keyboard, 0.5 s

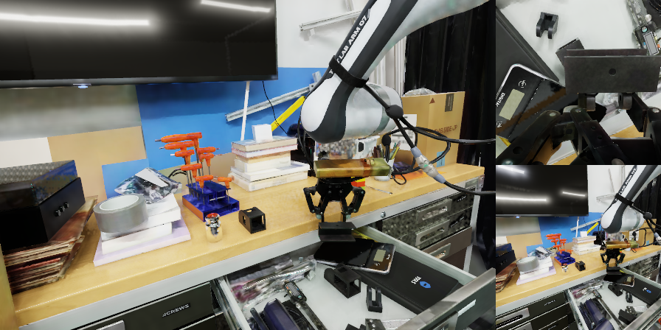R 188 290 541, -1 100 -1, -100 -1 10, 41. Camera 652, -2 23 97, 100 7 0

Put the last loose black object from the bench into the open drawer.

> a18 f41 s33 q13 x40
